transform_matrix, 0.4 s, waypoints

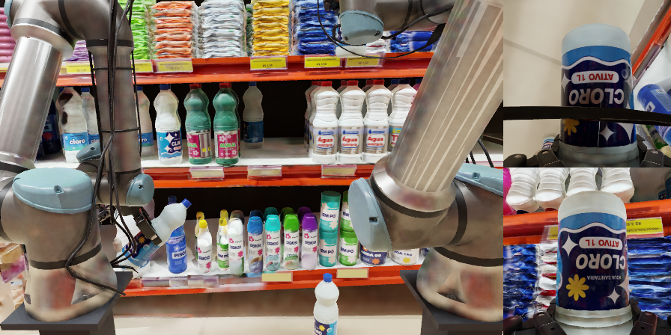R 431 -237 1028, 96 -20 -19, 20 98 0, 72. L 400 322 415, 25 -40 -88, 90 43 6, 72. Camera -562 -4 861, 97 4 -24, 3 -100 -3
right matrix: -0.184 0.202 0.962 0.431 0.039 0.979 -0.199 -0.237 -0.982 0.001 -0.188 1.028; gripper: 0.072
left matrix: -0.353 0.901 0.250 0.400 0.811 0.428 -0.397 0.322 -0.465 0.062 -0.883 0.415; gripper: 0.072

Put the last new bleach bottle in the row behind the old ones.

right gripper: 0.033
left matrix: -0.549 0.738 0.393 0.406 0.681 0.667 -0.302 0.145 -0.485 0.102 -0.869 0.528; gripper: 0.031
